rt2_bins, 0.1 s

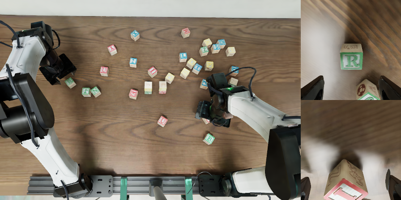R 247 -216 25, -1 -4 -100, -31 -95 4, 80. L 400 356 73, -1 1 -100, 64 -77 -1, 58. Camera 62 34 787, 32 -2 -95, 0 -100 2

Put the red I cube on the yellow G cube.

0 128 127 128 128 135 140 45 128 128 128 128 128 128 99
